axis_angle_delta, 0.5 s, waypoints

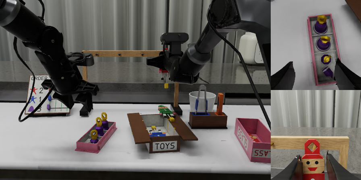R 589 -135 218, 99 15 6, 15 -99 -1, 30. L 360 109 115, 50 -18 -85, -34 -94 0, 50. Camera -271 -71 323, 97 5 -25, 5 -100 0

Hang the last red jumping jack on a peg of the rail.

right position: 1.7 0.1 -1.3; rotation: -0.40 0.92 -0.02 2.1; gripper: 1.9
left position: 0.0 0.0 0.0; rotation: 0.05 -0.86 -0.51 0.1; gripper: 5.0
